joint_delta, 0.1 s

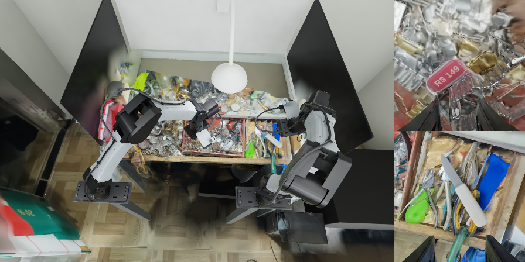R joints -26 75 50 -48 -14 -39, 256 -391 108, 35 10 -93, 26 -97 -1, 41. L joints -52 137 96 -43 -4 89, 296 -46 -40, 12 -4 -99, -63 77 -11, 30. Camera -167 -48 857, 47 0 -88, 3 -100 1

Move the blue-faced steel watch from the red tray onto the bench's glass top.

R500500500500500500501 L502500499501499498495
